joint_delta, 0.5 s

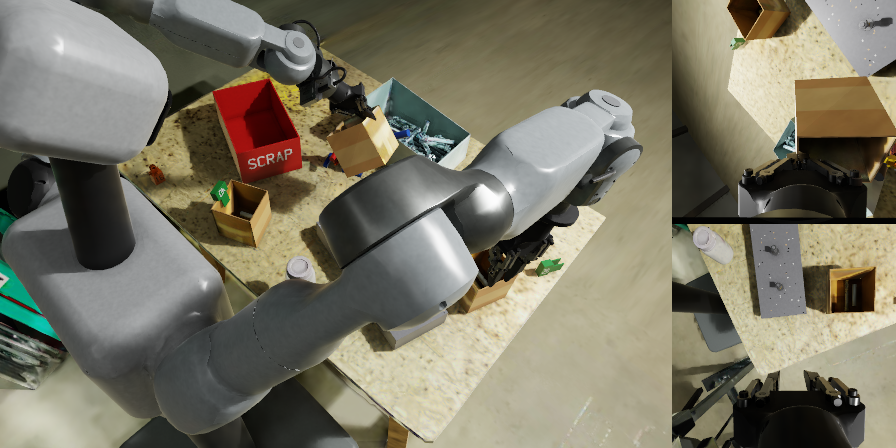R joints 94 65 -149 78 69 -19 -84, 450 -366 339, -14 3 -99, 93 -35 -14, 35. L joints 104 64 -66 -97 -21 6 24, 640 93 295, 61 -28 -74, -42 68 -60, 2. Camera -48 -480 1045, 43 44 -79, 71 -70 0

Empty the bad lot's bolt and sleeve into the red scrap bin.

R500500500500500500500501 L420346646477223658258498
